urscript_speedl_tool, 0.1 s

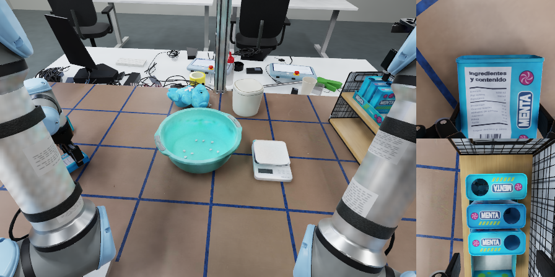R 650 378 727, 0 100 0, 100 0 6, 88. L -498 659 601, 0 100 0, -80 1 60, 81. Camera 674, 1 67 74, 100 -1 0

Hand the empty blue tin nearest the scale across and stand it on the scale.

speedl(in_tool([-0.061, -0.220, 0.009, 0.26, -0.26, 0.65]), a=5) # right
rq_move(0) # right
speedl(in_tool([-0.024, -0.037, -0.229, 0.06, -0.06, -0.23]), a=5) # left
rq_move(136) # left
